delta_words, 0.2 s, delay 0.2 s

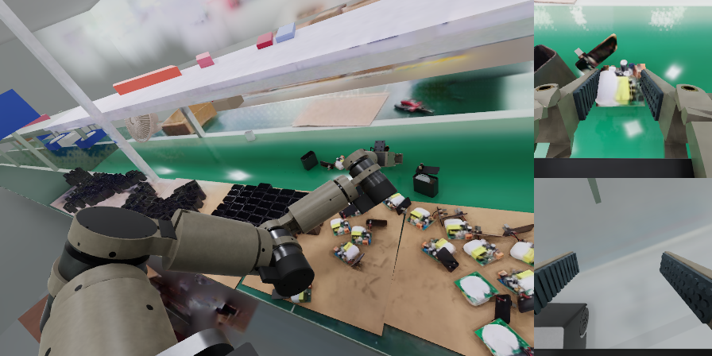R 430 822 -263, 35 90 24, 63 -4 -77, 76. L 176 579 681, 39 64 66, 86 0 -51, 41. Base. Head 55 50. Camera 619, -24 57 78, 92 39 0

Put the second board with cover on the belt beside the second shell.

R right 0 L down 20 tipaway 0 close 41 B500500500
